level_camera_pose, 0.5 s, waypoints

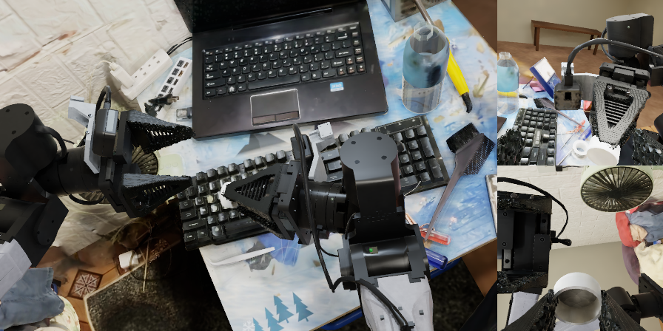R -153 613 239, -96 13 24, 9 99 -14, 31. L -210 561 277, 99 8 8, 9 -18 -98, 73. Camera 1434, -20 89 41, 98 22 0
R462653310404513524509599486031 L448640319599508508509482402073

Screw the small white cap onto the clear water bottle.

R466644307402502519501600497016 L451640312599502489489494401072
